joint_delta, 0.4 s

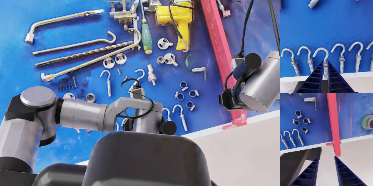R joints -49 -78 52 -123 -78 82 -43, 270 -276 174, 0 0 -100, 17 -98 0, 39. L joints -51 17 -77 -102 38 92 -19, 201 -21 35, 10 3 -99, 27 -96 0, 13. Camera 134 -13 1162, 15 1 -99, 8 -100 0

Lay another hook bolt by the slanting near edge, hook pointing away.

R500500500500500500500501 L509493493524486484481487
